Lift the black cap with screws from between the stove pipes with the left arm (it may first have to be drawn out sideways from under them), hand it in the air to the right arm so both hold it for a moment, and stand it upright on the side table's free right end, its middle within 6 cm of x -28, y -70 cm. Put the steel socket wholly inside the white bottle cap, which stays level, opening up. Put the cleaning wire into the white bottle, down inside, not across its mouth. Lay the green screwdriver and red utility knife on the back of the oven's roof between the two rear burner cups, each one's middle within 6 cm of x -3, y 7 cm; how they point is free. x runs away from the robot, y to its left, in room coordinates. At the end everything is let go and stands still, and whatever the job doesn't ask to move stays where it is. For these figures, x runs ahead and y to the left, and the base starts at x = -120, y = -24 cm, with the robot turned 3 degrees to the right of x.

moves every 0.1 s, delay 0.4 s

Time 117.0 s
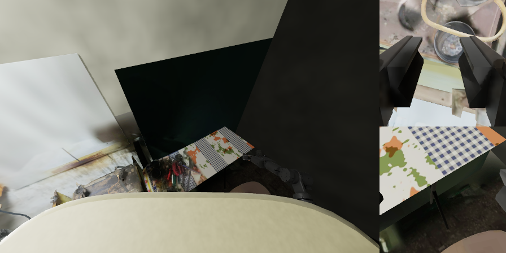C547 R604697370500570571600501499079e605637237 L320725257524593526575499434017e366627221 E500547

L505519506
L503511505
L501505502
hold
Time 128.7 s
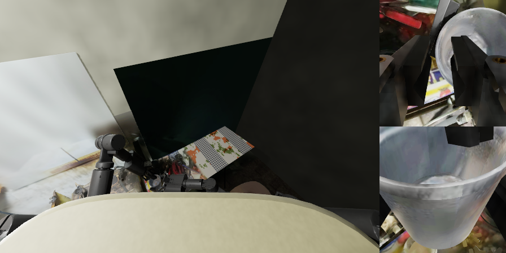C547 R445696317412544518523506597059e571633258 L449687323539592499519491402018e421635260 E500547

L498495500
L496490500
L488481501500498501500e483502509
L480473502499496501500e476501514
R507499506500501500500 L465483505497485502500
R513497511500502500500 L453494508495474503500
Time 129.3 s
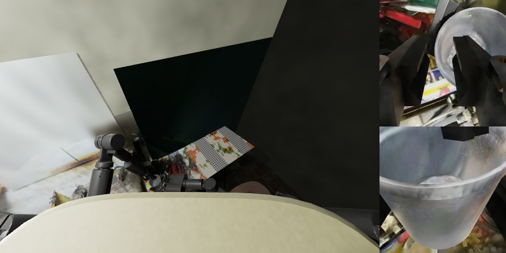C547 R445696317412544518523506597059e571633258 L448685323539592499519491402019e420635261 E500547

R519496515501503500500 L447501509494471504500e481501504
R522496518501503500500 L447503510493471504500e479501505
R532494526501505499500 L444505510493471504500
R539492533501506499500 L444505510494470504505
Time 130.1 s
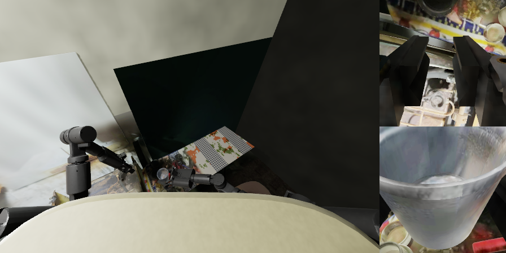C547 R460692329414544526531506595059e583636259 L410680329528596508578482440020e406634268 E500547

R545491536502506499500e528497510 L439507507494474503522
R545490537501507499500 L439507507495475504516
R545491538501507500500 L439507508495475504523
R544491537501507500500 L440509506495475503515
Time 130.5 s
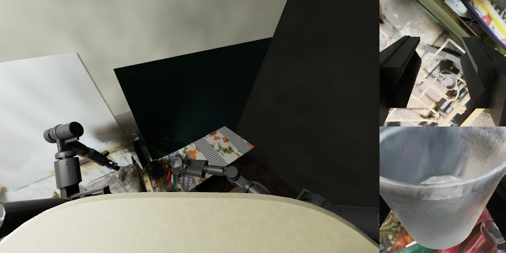C547 R479688345417543535541504591059e595636261 L384683333519598509597483480038e399632274 E500547

R544490537501507500500 L449506506496479503518
R544489538502506500500 L458505505496483502512
R543490536502506500500 L471503504497489501511
R542490535501507500500 L482502502499494501506
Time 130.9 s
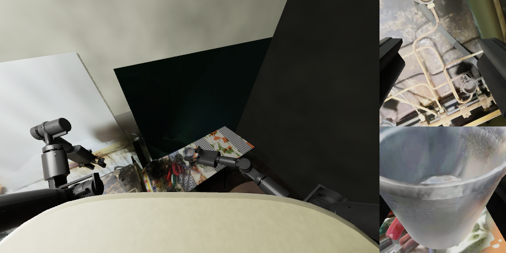C547 R498683361421543544550503587059e605634265 L358687337511599506597488520063e388627280 E500547

R533492528501505500500 L492501501500497501500
R526494522501503500500e501498505
R519495517500503500500
R515496513
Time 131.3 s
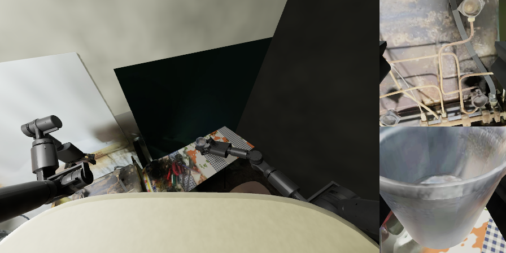C547 R517678377426542553558500581059e610632268 L344688338507600504592492538075e381622284 E500547

R509499507
R502500502
hold
hold
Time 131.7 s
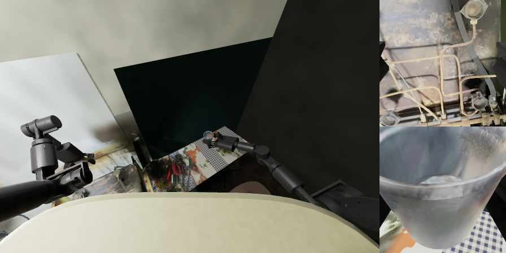C547 R526676384428541556561500579059e612630270 L344688339507600504592492539075e380622284 E500547

hold
R500508500e500509498 L500507500e499507501
R500515500e500516498 L500514500e499514501
R500518500e501518498 L500518500e499517501
R500518500e501518498 L500518500e500517501
R500517500e501518498 L500518500e499516501
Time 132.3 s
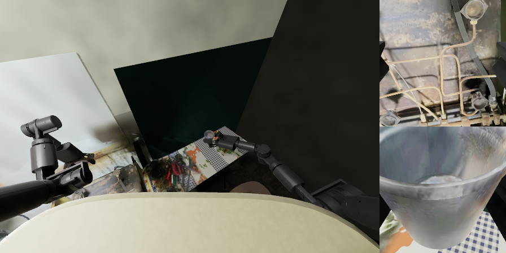C547 R527676385428541556562500579059e612631270 L344689339507600504592492539075e380623284 E500547

R500517500e501518498 L500518500e499517500
R500518500e501518498 L500518500e499517500
R500518500e501518498 L501518500e500517501
R500518500e501518498 L500518500e500517501
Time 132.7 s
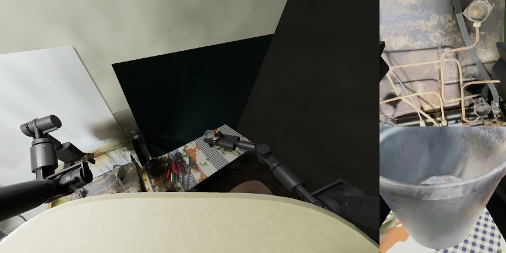C547 R530672386428541556561500579059e616626272 L347684338507600504591492540075e384618284 E500547

R500518500e501518498 L500518500e499517501
R500518500e501518498 L500518500e499517500
R500518500e501518498 L500518500e499517500
R500518500e501518498 L500518500e499517501
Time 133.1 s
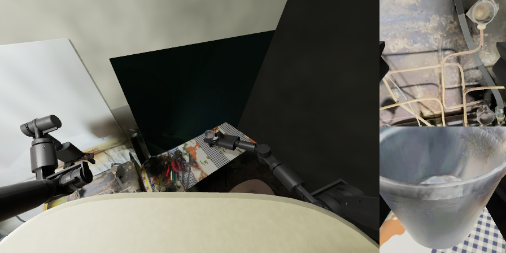C547 R529675389428541556561500579059e615629275 L346687342507600504591492540075e383621287 E500547

R500517500e501518498 L500518500e499517501
R500517500e501518498 L500517500e499517500
R500518500e501518499 L501517500e499517501
R500518500e501518499 L500518500e500517501
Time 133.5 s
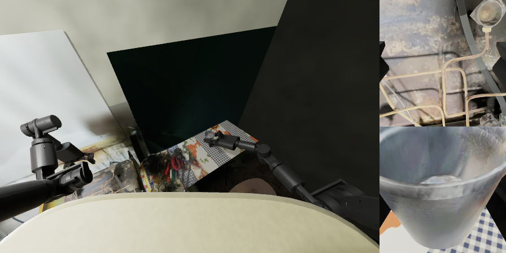C546 R531671387428541556561500579059e617625272 L348683339507600504591492540075e385617285 E500547

R500518500e500518499 L500518500e500516501
R500518500e500518499 L500518500e499517500
R500517500e501518499 L500518500e499517500
R500518500e501518499 L500518500e499517501
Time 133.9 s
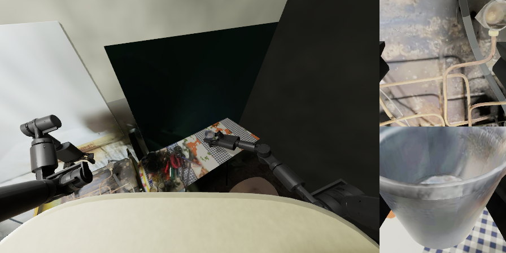C548 R529675385428541556562500579059e614629271 L345687339507600504592492539075e382621284 E500547

R500518501e501518499 L500518500e499517501
R500518500e501518499 L500518500e499517501
R500512500e501512498 L500512500e499511500
R501506500e500506498 L500506500e499504500
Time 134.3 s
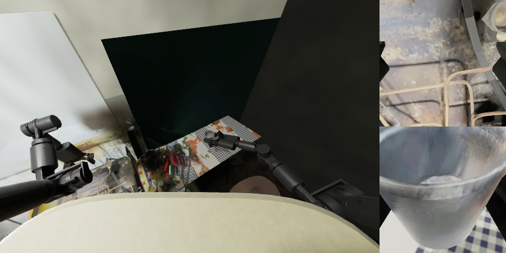C547 R528671391428541556561500579059e614625277 L344683344507600504591492540076e382617289 E500547

R501502501e501504498 L500503500e500502501
R500503500e501504499 L501503500e500503501
R499503500e502505499 L500502500e499504501
R499503500e502506499 L500503500e499504502
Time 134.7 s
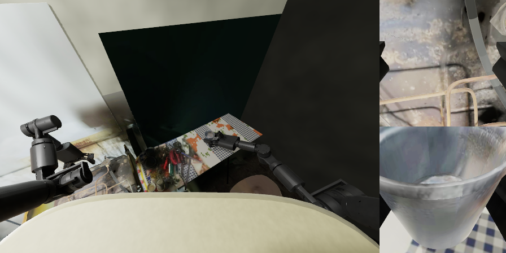C547 R527672389429542557562500578059e612627273 L343685343507600504592492539076e380619288 E500547

R500503500e501505498 L500504500e499503501
R500503500e501504498 L500503500e499502501
R500503500e502504499 L500503500e499503501
R500503500e503505499 L500503500e499504501
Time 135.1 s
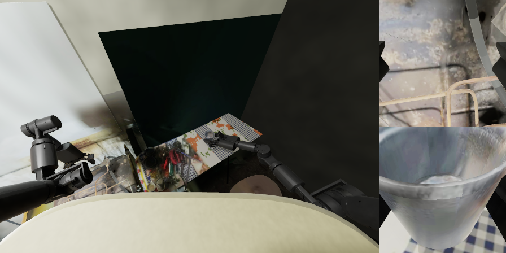C547 R527673389429541557562500578059e612627273 L343686343507600504592492539076e380619288 E500547

R500503500e502506498 L500503500e499505502
R501504500e501505498 L500504500e500503501
R500503500e501504499 L500503500e500502501
R500503500e502504499 L500502500e499503501
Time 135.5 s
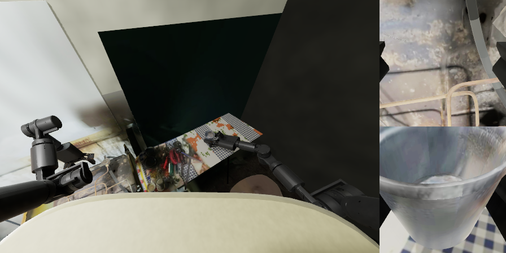C547 R529675389427541554560500580059e617628276 L347688337507600504590492542076e385620283 E500547

R500502500e502505499 L500503500e499504501
R500502500e502506499 L500503500e499505502
R500504500e501505499 L500504500e499504501
R500503500e501504499 L500503500e499503501
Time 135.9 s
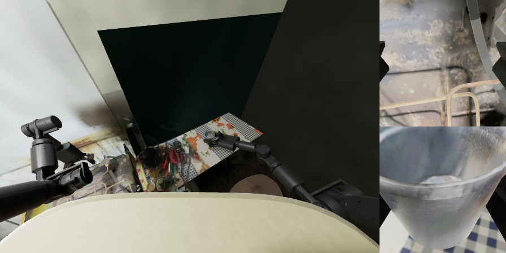C547 R529675389427541554559500580059e617628276 L347687337507600504590492542076e385620283 E500547

R500503501e501505499 L500503500e499503501
R500503500e502506499 L500503500e499504502
R500503500e502504498 L500502500e500502501
Re501502499 Le499500501
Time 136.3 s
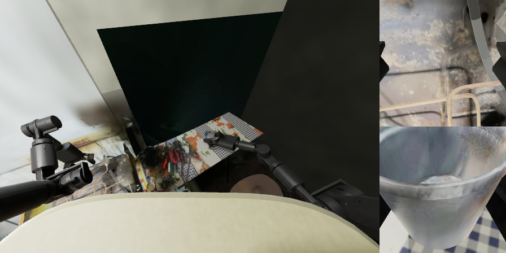C546 R530671391428541555561500579059e616626277 L346684343507600504591492540076e384618288 E500547

Re501502498 Le499501501
Re501502498 Le499501501
Re502502498 Le499501501
hold
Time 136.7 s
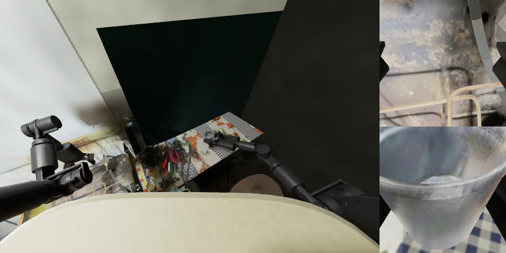C546 R530671391428542555561500579059e616625277 L347684342507600504591492540076e384618287 E500547

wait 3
R500504500500501500490 L498504498499502501496
R500507500 L496507496499504503500
R500508500 L492512491499508507477
R500508500 L487518486498512510480
R500504500500500500519 L486522483497514511467
R499501500500500500519 L484523481497516513482
R500501499500500500516 L483525481497516513467
R500501499500500500506 L483528481496515512482
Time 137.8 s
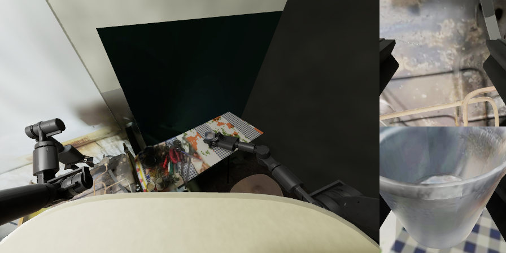C546 R530674391428541556562499579059e615626276 L343688339498600502596502529048e385621283 E500547

R504500496 L485531486497511509481
R509498493 L487531492499507506495
R518497487 L490529495499503503500
R525496481 L492528498
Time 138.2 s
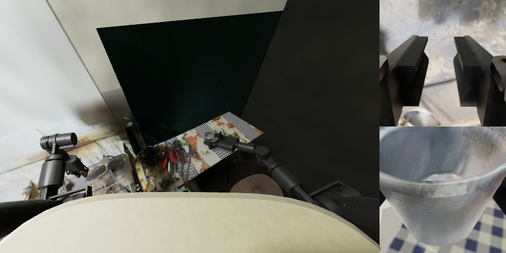C546 R530674391428541556562499579076e615626276 L335699331479598500598521506005e385628272 E500547

R527490475 L494520500
R525485473 L496513500
R508470474 L498507501
R491456474 L499503500
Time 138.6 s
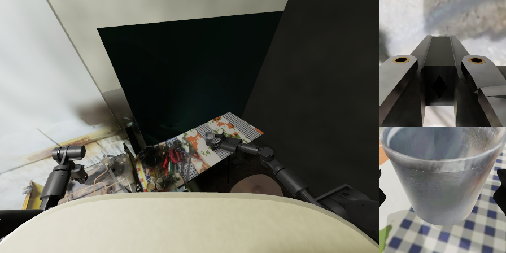C546 R536672386428541556561499579076e623626271 L331712329473596500596527499000e385630266 E500547

R478456474506496497500e517493496
R469461471511492494500e504499498
R460476470515488491490
R452487471520483489490
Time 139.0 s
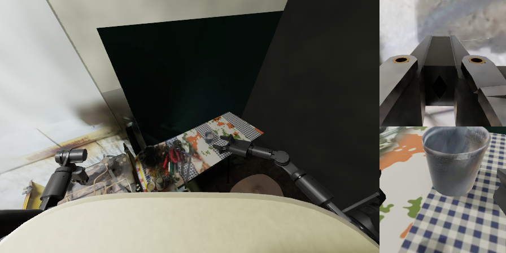C546 R540658374428541556562502578076e635624264 L330715329473596500596527499000e384630266 E500547

R448492470522481489484
R446496470523481488493
R446497471523481488489
R445497469523480488492
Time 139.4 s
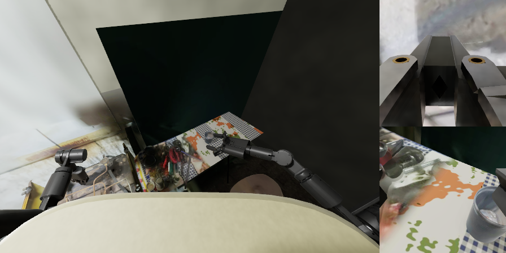C546 R520647360422538550541470586064e635623266 L330715329473596500596527499000e384630266 E500547

R447496470523481488486
R447496470524481488492
R447497471524480488487
R446496471523480488492
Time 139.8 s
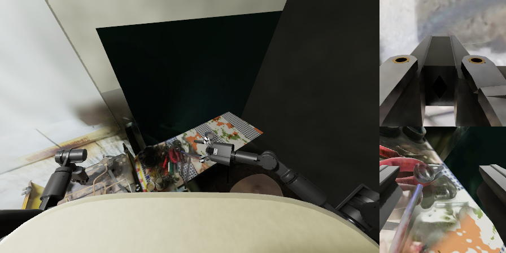C546 R499645349417537541511439579050e627624271 L330715329473596500596527499000e384630266 E500547

R448496472522481488488
R448496471523482488493
R459496477518486491491
R468497482513488493500
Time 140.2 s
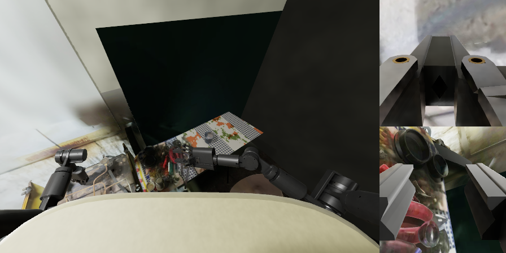C546 R476644336413541529477416550033e614622280 L330715329473596500596527499000e384630266 E500547

R478499488510491495495
R483498490507494497500
R491498494504497498500
R498500499
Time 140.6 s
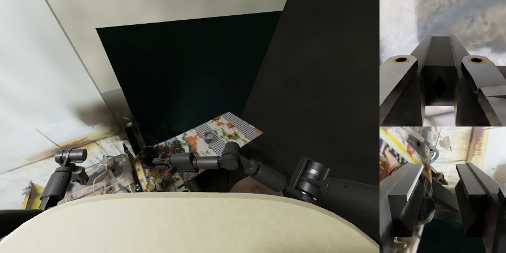C546 R458643326414547521456412518022e600619289 L330715329473596500596527499000e384630265 E500547

hold
hold
hold
L500503500
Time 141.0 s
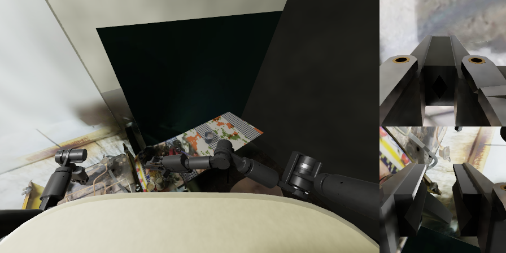C546 R454642323415548520453412510020e595616291 L330715329473596500596527499000e384630266 E500547

L500506501
L500507501
L500507501
L500508501
L500507501
L500503501
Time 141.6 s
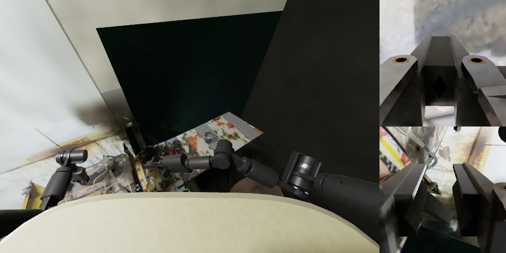C546 R454642323415548520453412510020e595616291 L330717329473596500596527499000e384630266 E500547

hold
L503501499
L506501499501500499500
L510501499
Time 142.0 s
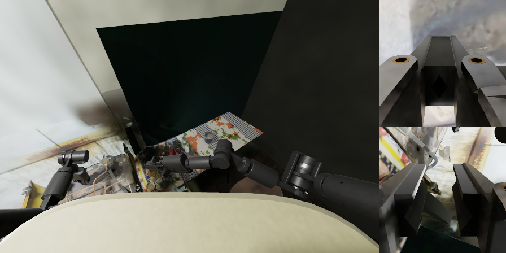C546 R454642323415548520453412510020e595616291 L329719330473596500596527499000e384630266 E500547

L512500499500500499500
L510500499
L508500499
L504496499
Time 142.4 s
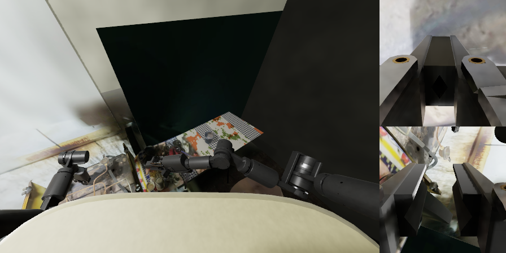C546 R454642323415548520453412510020e595616291 L331719330473596501596527499000e385630265 E500547

L501493499
L502492500500498494517
L504492500500496489517
L504495501501495488536
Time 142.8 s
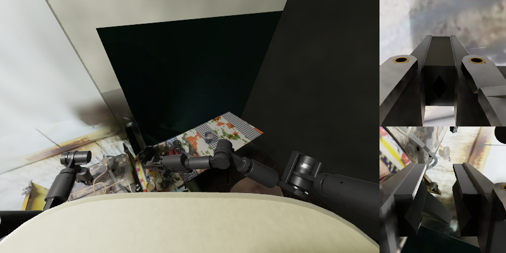C546 R454642323415548520453412510020e595616291 L335718329475597501597525500000e386631265 E500547

L505499501501495487524
L504503500500495488529
L504506501500496490518
L502508501501498495511
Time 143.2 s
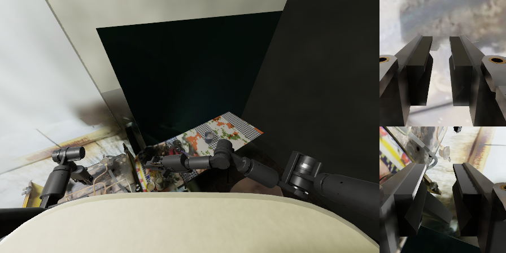C546 R454642323415548520453412510020e595616291 L337715329487599500599513504022e383629268 E500547

L500509501
L500505500
L500502500
hold
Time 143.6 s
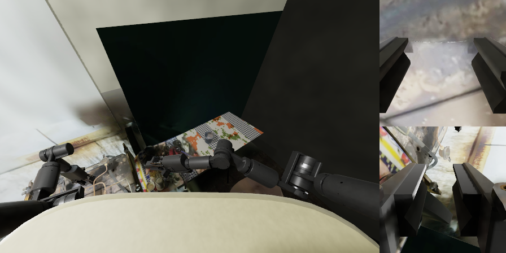C546 R454642323415548520453412510020e595616291 L338717329501600501599499510050e379626272 E500547

hold
hold
hold
L500503501499500500491
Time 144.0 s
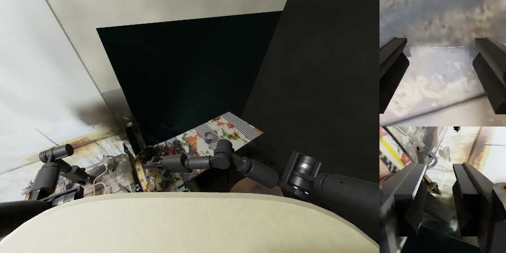C546 R454642323415548520453412510020e595616291 L338718329501600501599499510050e378626272 E500547

L500505501499501500491
L500506501500501500492
L500506500
L500504500500500500492
L499501501500500500492
L499501500500501500495
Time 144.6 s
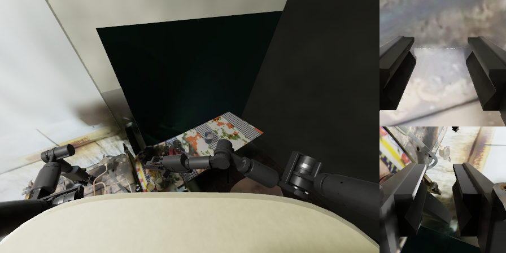C546 R454642323415548520453412510020e595616291 L338720329501600500600499510040e378625272 E500547

hold
L501499500
hold
L500501499500500501500
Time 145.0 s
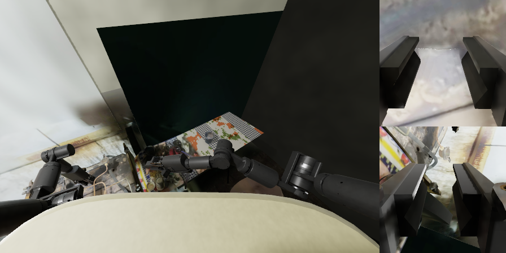C546 R454642323415548520453412510020e595616291 L338720330501600500599499511033e378625273 E500547

hold
hold
hold
hold
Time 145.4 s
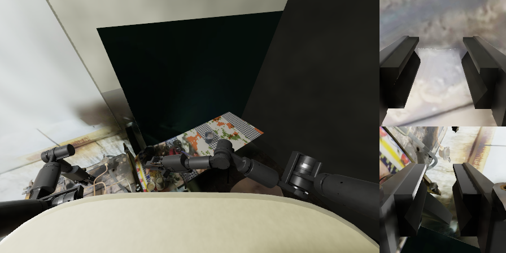C546 R454642323415548520453412510020e595616291 L338720330501600500600499509034e378625272 E500547

hold
L500501500500500499500
L500501500500500498500
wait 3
L500501500500500501500
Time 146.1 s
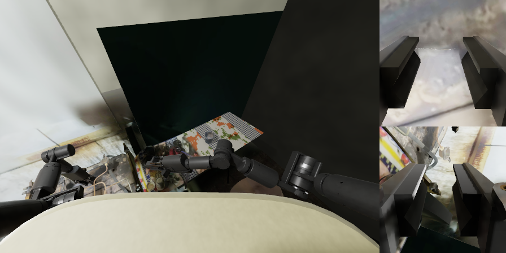C546 R454642323415548520453412510020e595616291 L338720330502600500600498510034e378625272 E500547

L500497500
L500494500
L500490500
L500488500
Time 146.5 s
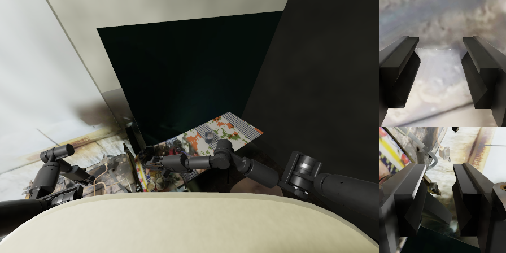C546 R454642323415548520453412510020e595616291 L338720330502600500600498510034e377625273 E500547

L500490500
L500492500
L499496500
hold
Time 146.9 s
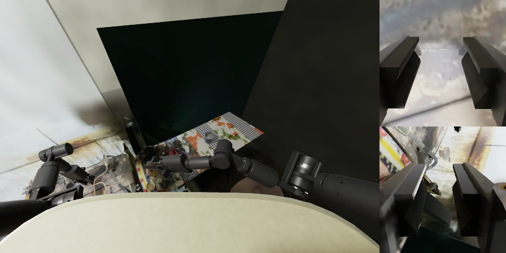C546 R454642323415548520453412510020e595616291 L338716330502600500600498510034e378625272 E500547

hold
hold
L500494501500499501500
L500489502500498501500
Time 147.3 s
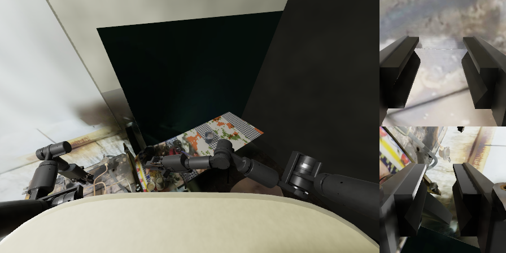C546 R454642323415548520453412510020e595616291 L339714330502600500600498510034e378625272 E500547

L501477503500495500500
L501466504500492500500
L500460506500491500500
L501458506500491500500
L508459507499489499500
L514460507498487498500
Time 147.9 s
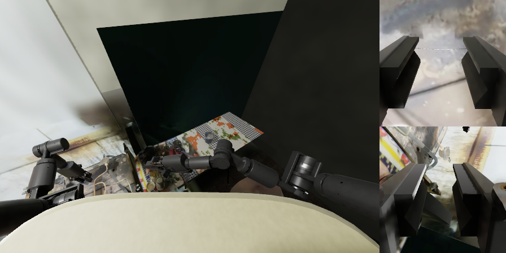C546 R454642323415548520453412510020e595616291 L339704330501600500599499516034e379624275 E500547

L525467509496485497500
L534474510494484495500
L541483510493485493500
L544489509492485493500
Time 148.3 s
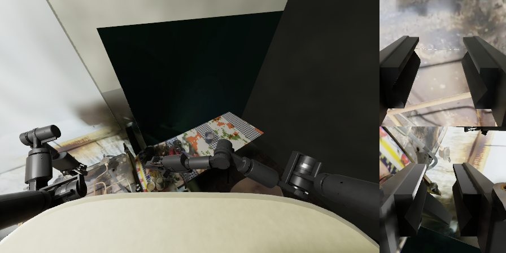C546 R454642323415548520453412510020e595616291 L342686333503600498594498533034e381620282 E500547

L545492509492485493500
L544492510493484493500
L545492509492485493500
L544492508492486493500
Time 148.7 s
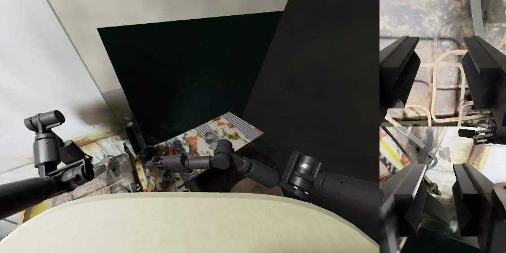C546 R454642323415548520453412510020e595616291 L358678337513598489583495556034e387614293 E500547

L543491506493486492500
L543490504493487492500
L543489502493488491500
L542489500494489491500
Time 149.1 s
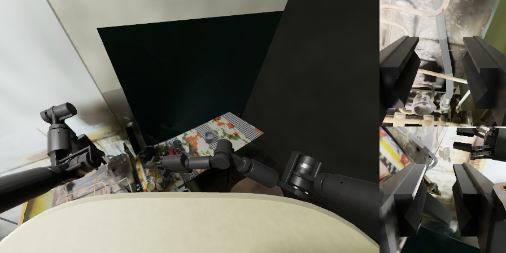C546 R454642323415548520453412510020e595616291 L378675340527594482566495575034e395607301 E500547

L541488497494490491500
L540487495494491491500
L538486493495492491500
L537486492495493490500
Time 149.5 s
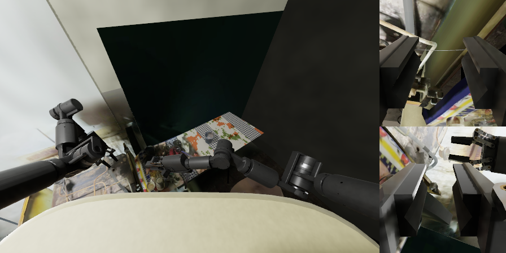C546 R454642323415548520453412510020e595616291 L396670341543588479550496587034e401603304 E500547

L536486490496494490500
L535485489497494490500
L534484488496495490500
L535484486496495490500
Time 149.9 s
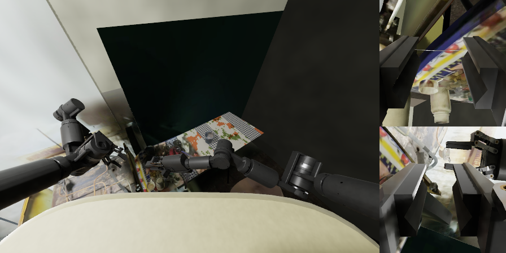C546 R454642323415548520453412510020e595616291 L413664338558579478538498592034e409602305 E500547

L534485487497495490500
L533484487497495490500
L532484487496495490500
L532486487496496490500
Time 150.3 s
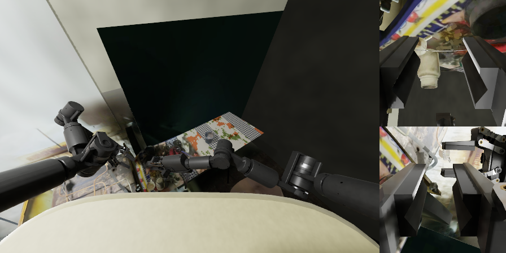C546 R454642323415548520453412510020e595616291 L428656333571568479530498595034e418602304 E500547

L524490491498497493500
L515494494499498496500e513493500
L507497497e507494502
hold
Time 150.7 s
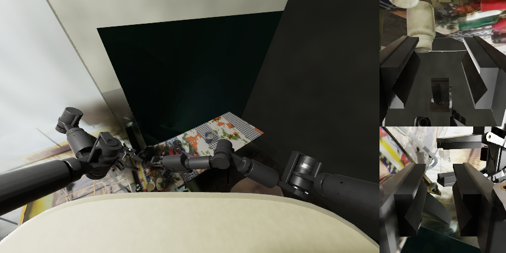C546 R454642323415548520453412510020e595616291 L442650327582555482523499597034e426601302 E500547

hold
hold
R496504500
R492507501
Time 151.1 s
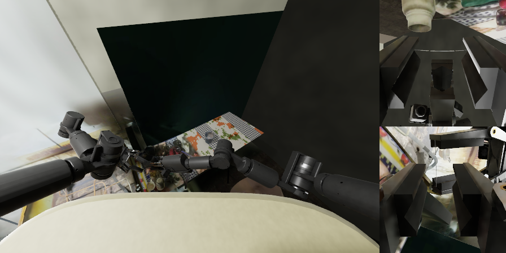C546 R454642323415548520453412510020e595616291 L446648325584551483521499598034e430599301 E500547

R489509501
R487509501
R488508501
R489507502
R490506501
